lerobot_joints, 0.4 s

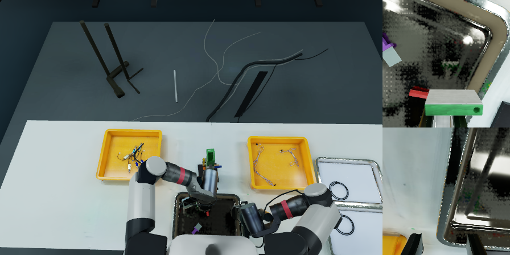R joints -68 -59 101 -133 166 -74 16, 198 -167 68, 30 4 -95, -13 99 0, 44. L joints -97 31 -99 -100 -102 -69 62, 227 36 87, -11 13 -99, 93 36 -6, 14. Camera 30 56 1309, 45 3 -89, 3 -100 -2
{"right_j1.pos": -67.5, "right_j2.pos": -59.3, "right_j3.pos": 101.3, "right_j4.pos": -133.4, "right_j5.pos": 166.3, "right_j6.pos": -73.6, "right_j7.pos": 16.1, "right_grip.pos": 96, "left_j1.pos": -97.2, "left_j2.pos": 30.6, "left_j3.pos": -99.5, "left_j4.pos": -100.2, "left_j5.pos": -102.3, "left_j6.pos": -69.3, "left_j7.pos": 61.6, "left_grip.pos": 30}

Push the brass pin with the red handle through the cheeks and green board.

{"right_j1.pos": -68.4, "right_j2.pos": -54.0, "right_j3.pos": 96.8, "right_j4.pos": -130.0, "right_j5.pos": 161.4, "right_j6.pos": -76.1, "right_j7.pos": 13.9, "right_grip.pos": 97, "left_j1.pos": -96.1, "left_j2.pos": 61.8, "left_j3.pos": -93.7, "left_j4.pos": -127.4, "left_j5.pos": -119.5, "left_j6.pos": -42.3, "left_j7.pos": 77.3, "left_grip.pos": 0}
